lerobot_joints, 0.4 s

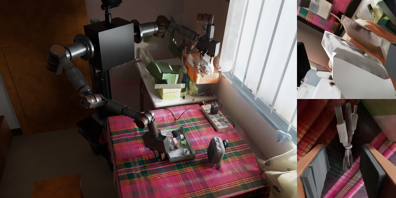R joints -32 82 68 -33 25 74 -87, 687 -216 22, 23 8 -97, 95 21 24, 31. L joints -153 -54 124 -105 -75 131 24, 478 427 344, 0 2 -100, -100 -3 0, 72. Camera 1400 -949 1117, -61 55 -56, 67 74 0
{"right_j1.pos": -31.6, "right_j2.pos": 81.8, "right_j3.pos": 68.4, "right_j4.pos": -32.8, "right_j5.pos": 24.9, "right_j6.pos": 74.1, "right_j7.pos": -86.6, "right_grip.pos": 43, "left_j1.pos": -153.0, "left_j2.pos": -53.8, "left_j3.pos": 124.5, "left_j4.pos": -104.8, "left_j5.pos": -74.6, "left_j6.pos": 130.7, "left_j7.pos": 24.0, "left_grip.pos": 100}

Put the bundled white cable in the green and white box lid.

{"right_j1.pos": -31.4, "right_j2.pos": 82.1, "right_j3.pos": 68.8, "right_j4.pos": -31.9, "right_j5.pos": 24.6, "right_j6.pos": 73.3, "right_j7.pos": -87.0, "right_grip.pos": 25, "left_j1.pos": -153.0, "left_j2.pos": -53.8, "left_j3.pos": 124.5, "left_j4.pos": -104.8, "left_j5.pos": -74.6, "left_j6.pos": 130.7, "left_j7.pos": 24.0, "left_grip.pos": 100}
